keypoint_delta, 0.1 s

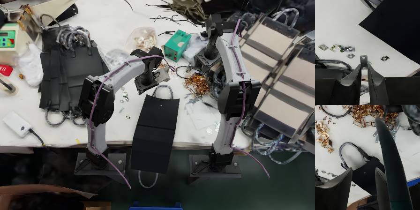R 190 706 557, 0 97 23, 62 18 -76, 36. L -88 799 486, 0 99 10, 41 9 -91, 9. Camera 913, -1 89 46, 100 1 0

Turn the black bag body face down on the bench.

R552449434482492506503491547 L579517485489499513508497509
